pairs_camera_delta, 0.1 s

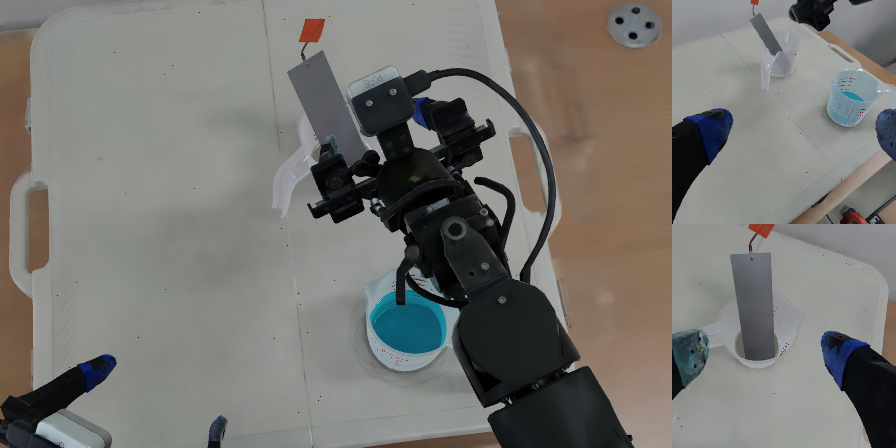R 33 -89 831, -28 -53 80, 90 -43 3, 71. L -130 127 689, 47 -68 57, 88 42 -23, 93. Camera 913, 0 -37 -93

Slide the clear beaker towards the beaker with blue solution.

R: position x=-7 y=-5 z=+3 rotation rx=-0.3 ry=+0.1 rz=-0.2 grip=-1
